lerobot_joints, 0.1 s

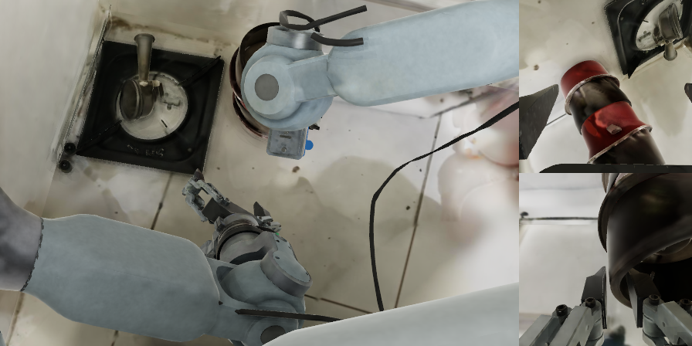R joints 13 69 -86 92 -39 -22 -70, 498 -96 218, 43 -22 -88, 37 93 -5, 18. L joints 3 -69 98 -108 88 -10 83, 352 51 171, 64 3 -77, 52 72 47, 100. Camera 105 53 1209, 24 -5 -97, -20 -98 0
{"right_j1.pos": 13.0, "right_j2.pos": 68.8, "right_j3.pos": -86.1, "right_j4.pos": 92.3, "right_j5.pos": -38.5, "right_j6.pos": -21.6, "right_j7.pos": -69.6, "right_grip.pos": 18, "left_j1.pos": 3.0, "left_j2.pos": -69.2, "left_j3.pos": 98.2, "left_j4.pos": -108.1, "left_j5.pos": 87.5, "left_j6.pos": -9.7, "left_j7.pos": 82.7, "left_grip.pos": 98}

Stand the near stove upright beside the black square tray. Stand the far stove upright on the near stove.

{"right_j1.pos": 13.0, "right_j2.pos": 69.0, "right_j3.pos": -86.4, "right_j4.pos": 92.2, "right_j5.pos": -38.6, "right_j6.pos": -21.5, "right_j7.pos": -69.9, "right_grip.pos": 22, "left_j1.pos": 3.0, "left_j2.pos": -69.2, "left_j3.pos": 98.2, "left_j4.pos": -108.1, "left_j5.pos": 87.5, "left_j6.pos": -9.7, "left_j7.pos": 82.7, "left_grip.pos": 99}
